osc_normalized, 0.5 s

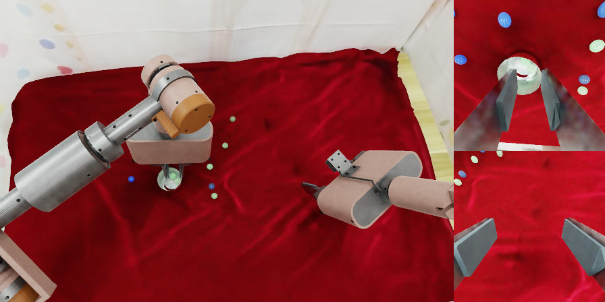R 433 -142 113, 40 30 -87, 61 -79 1, 67. L 474 148 55, -13 7 -99, 2 -100 -7, 23. Camera 258 61 695, 37 -4 -93, -4 -100 2

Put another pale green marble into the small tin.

[0.000, 0.000, 0.000, 0.000, 0.000, 0.000, -0.74, 0.081, -0.228, -0.076, -0.059, -0.116, -0.005, 0.37]
